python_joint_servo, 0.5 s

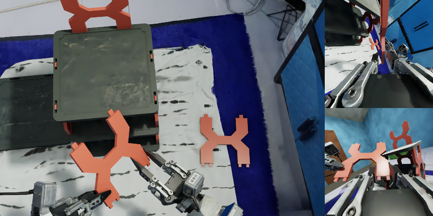R joints -77 68 -16 91 24 34 -7, 344 99 306, 72 68 15, 69 -67 -29, 36. L joints 21 9 70 -123 -96 -4 25, 269 185 340, 45 -75 -49, -33 -64 69, 24. Camera 109 79 1188, 37 -4 -93, -12 -99 0
right.servo_j([-1.337, 1.190, -0.283, 1.593, 0.427, 0.596, -0.118])
right.gripper.move(0.036)
left.servo_j([0.361, 0.157, 1.221, -2.145, -1.667, -0.068, 0.442])
left.gripper.move(0.024)

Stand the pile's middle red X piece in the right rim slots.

right.gripper.move(0.000)
left.servo_j([0.360, 0.119, 1.223, -2.139, -1.672, -0.077, 0.413])
